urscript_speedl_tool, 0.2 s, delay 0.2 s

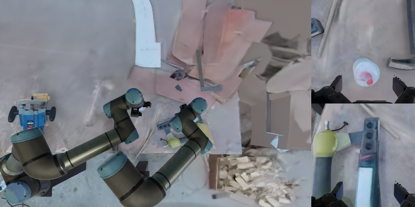R 169 1294 86, -12 98 -15, -30 11 95, 87. L -102 1277 173, 0 100 0, -99 0 13, 87. Camera 1397, 0 99 14, 100 0 0

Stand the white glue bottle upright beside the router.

speedl(in_tool([0.000, 0.000, 0.000, 0.00, 0.00, 0.00]), a=5) # right
rq_move(0) # right
speedl(in_tool([-0.001, -0.001, 0.037, 0.00, 0.00, 0.00]), a=5) # left
rq_move(0) # left
